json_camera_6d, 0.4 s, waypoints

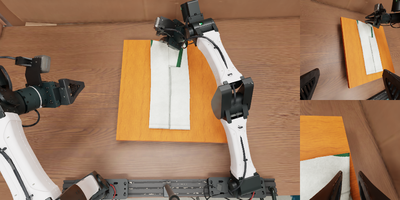R 54 -255 887, -60 -9 80, 24 -97 8, 26. L -236 -39 616, 48 -31 82, 86 1 -50, 97. Camera 888, -4 -33 -94
{"right": {"position": [0.054, -0.255, 0.887], "rotation": [-0.764, -0.239, -0.599, 0.243, -0.967, 0.076], "gripper": 0.026}, "left": {"position": [-0.236, -0.039, 0.616], "rotation": [-0.152, -0.950, -0.272, 0.863, 0.006, -0.505], "gripper": 0.097}}

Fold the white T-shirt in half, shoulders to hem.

{"right": {"position": [0.054, -0.255, 0.887], "rotation": [-0.764, -0.239, -0.599, 0.243, -0.967, 0.076], "gripper": 0.025}, "left": {"position": [-0.241, -0.039, 0.611], "rotation": [-0.180, -0.940, -0.289, 0.825, 0.016, -0.565], "gripper": 0.098}}
